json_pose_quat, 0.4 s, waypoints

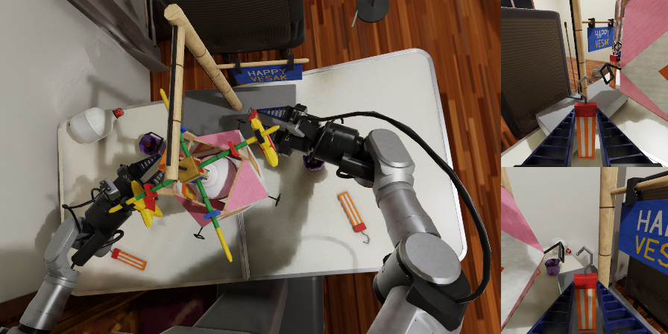R 485 -82 213, 37 93 -2, 93 -37 -2, 29. L 390 159 204, 70 -71 -3, -71 -70 -5, 29. Camera 284 -201 903, 11 19 -98, 0 -98 -19
{"right": {"position": [0.485, -0.082, 0.213], "rotation": [0.398, -0.593, -0.396, -0.577], "gripper": 0.029}, "left": {"position": [0.390, 0.159, 0.204], "rotation": [0.251, 0.656, -0.293, 0.649], "gripper": 0.029}}

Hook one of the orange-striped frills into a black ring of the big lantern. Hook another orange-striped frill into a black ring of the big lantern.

{"right": {"position": [0.487, -0.072, 0.213], "rotation": [0.406, -0.581, -0.403, -0.579], "gripper": 0.000}, "left": {"position": [0.394, 0.149, 0.207], "rotation": [0.252, 0.660, -0.259, 0.658], "gripper": 0.000}}
